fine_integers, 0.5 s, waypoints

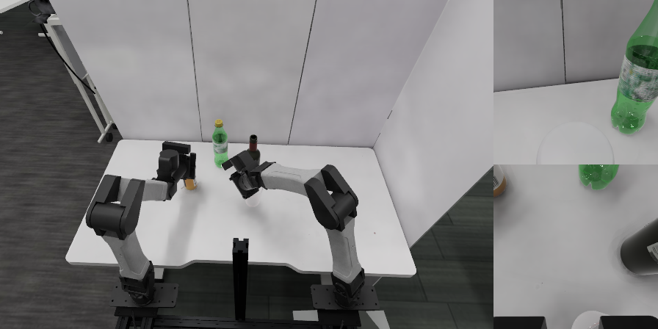R 352 0 68, 49 27 -83, 60 -79 10, 8. L 451 228 108, 92 -16 -37, -17 -98 -1, 49. Camera -290 5 968, 66 -1 -75, 1 -100 2
35231,-30,6815,-27460,-9753,-8875,850,45053,22799,10786,25139,-2284,17130,4904

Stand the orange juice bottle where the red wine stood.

35096,-37,6330,-27452,-9867,-8835,0,44906,22816,15575,25122,-2227,17064,3161
